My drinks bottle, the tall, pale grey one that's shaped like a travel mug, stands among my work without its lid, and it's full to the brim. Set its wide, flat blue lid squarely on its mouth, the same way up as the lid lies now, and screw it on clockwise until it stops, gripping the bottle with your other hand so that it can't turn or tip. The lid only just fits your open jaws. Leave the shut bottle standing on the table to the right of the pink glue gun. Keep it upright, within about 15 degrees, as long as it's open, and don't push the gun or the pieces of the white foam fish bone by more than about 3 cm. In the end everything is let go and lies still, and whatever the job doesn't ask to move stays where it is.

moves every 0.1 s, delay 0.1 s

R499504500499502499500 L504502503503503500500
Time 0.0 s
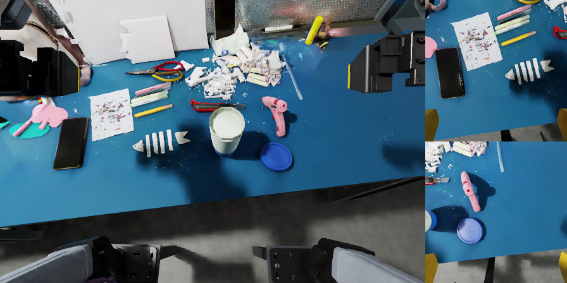C565 R567567309501586551600499499093 L428566307502591542600498499093

R499508500499504499500 L508503506506505499500
R494520500496508499500 L519511507513513498500
R491527499496513498500 L530512507519520497500
R485538498494519499500 L545517506526529495500
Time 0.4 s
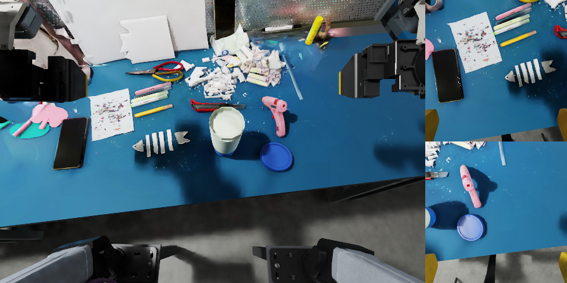C565 R565573308502589546600499498093 L429572308504590543600498495093

R482545497494524500500 L554518509531535493500
R480550497493529501500 L559522510534540491500
R479554498493531502500 L561521512535542489500
R478556499493533504500 L561517512536543486500
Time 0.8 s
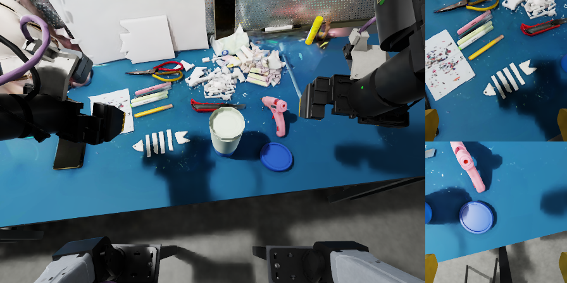C565 R556591306508594532599498483093 L442586307525579556594494466093

R478560501491534505500 L562514511536544484500
R476563501490534506500 L563513509536544482500
R475563501491534507500 L563512506536544480500
R475559500492531507500 L560512504532542479500
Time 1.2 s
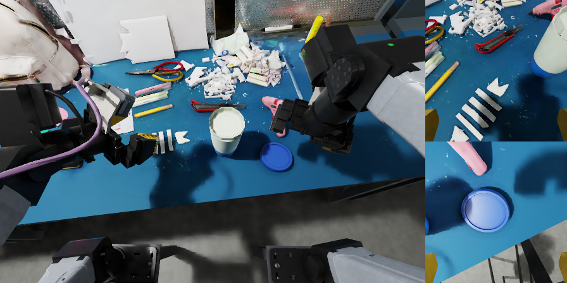C565 R548612303511598516590497457093 L459602310557560556574492433093

R475554500493529508500 L555512501529540479500
R477544499494525508500 L547506499525534480500
R480537498495521507500 L539502498522529482500
R486525496496516505500 L529496497517521486500
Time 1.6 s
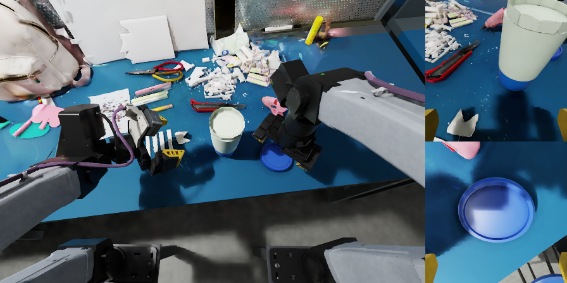C565 R542629303508600505577497437093 L475616312583540540547490412093

R490518495496512504500 L521494496511516489500
R494510495496508503500 L513490494508511492500
R496506495496505502500 L509491493505508494500
R497504493496503501500 L507492492502506495500
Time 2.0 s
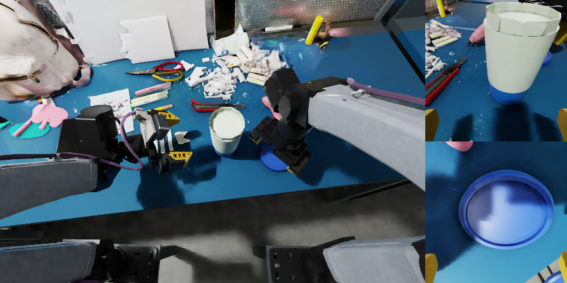C565 R539634303505600503571499429093 L480617313589530533536497407093

R498503493496503500500 L506495491500506496500
R499503493496502500500 L505497491499505496500
R499503493496502500500 L505498491498505497500
R499503493496501500500 L504499492498504497500
